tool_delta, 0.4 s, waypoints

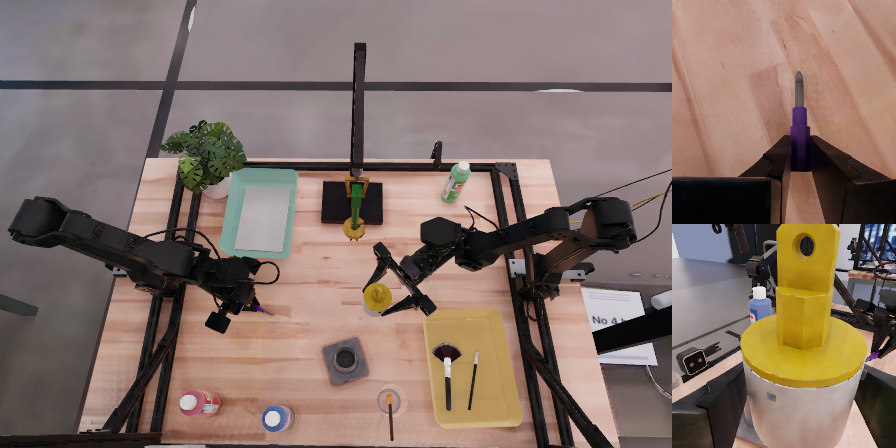R 75 840 218, -79 16 -59, -59 0 80, 58. L -210 972 240, 49 85 -20, -40 2 -92, 12. Camera 1025, -1 90 43, 100 1 0

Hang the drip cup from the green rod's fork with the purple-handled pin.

R491617474480497507487 L500500500501500501488
